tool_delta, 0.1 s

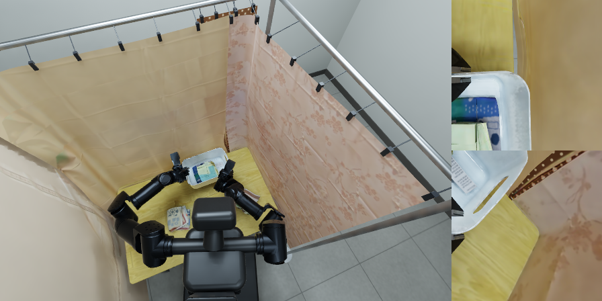R 24 1326 584, 25 70 67, 88 12 -46, 20. L -270 1323 571, -3 90 43, 95 -12 30, 6. Camera 1470, 0 87 49, 100 0 0

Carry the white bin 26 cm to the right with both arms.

R525521516501500500480 L505539503499501500494
